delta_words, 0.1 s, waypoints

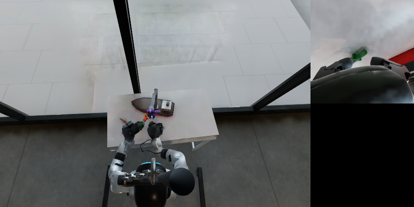R 31 1073 314, 36 80 48, -63 -17 76, 32, tips -29 64 133, -26 100 130, -57 44 58. L -70 884 272, 84 -7 54, -10 -99 4, 24, tips 23 62 121, 23 90 125, 50 34 46. Camera 1100, 1 91 42, 100 -1 0

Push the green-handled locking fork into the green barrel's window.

R right 2 down 11 tipnear 1 close 22t501507499i502495499 L right 0 tipaway 0 close 24t500500500i500501500
